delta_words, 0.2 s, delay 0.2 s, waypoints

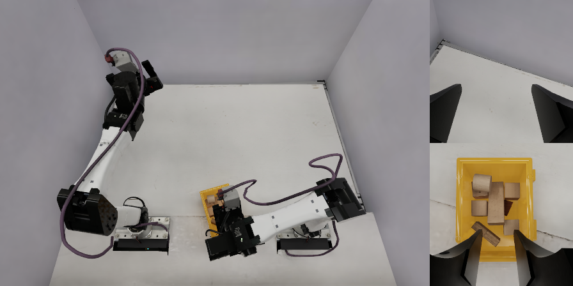R 36 847 194, -23 64 73, 96 1 28, 41. L -257 605 604, -17 15 97, 95 -25 20, 92. Camera 963, 0 87 50, 100 0 0

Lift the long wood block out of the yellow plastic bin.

R left 6 down 30 away 12 tipright 1 close 4
